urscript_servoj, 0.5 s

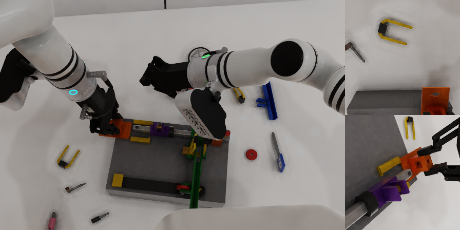R joints 52 108 -121 -45 94 34 221, 476 49 97, 36 67 -65, 44 49 75, 0. L joints -72 -91 -32 -40 -108 67 81, 395 116 82, -6 -25 -97, 98 -22 -1, 22. Camera 87 33 753, 42 -4 -91, -10 -100 0
servoj([0.9153, 1.8857, -2.1148, -0.7799, 1.6468, 0.5891, 3.8568]) # right
rq_move(255) # right
servoj([-1.2555, -1.5833, -0.5531, -0.7001, -1.8837, 1.1664, 1.4087]) # left
rq_move(165) # left

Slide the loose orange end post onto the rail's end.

servoj([-1.2623, -1.5952, -0.5526, -0.6978, -1.8797, 1.1615, 1.3976]) # left
rq_move(175) # left
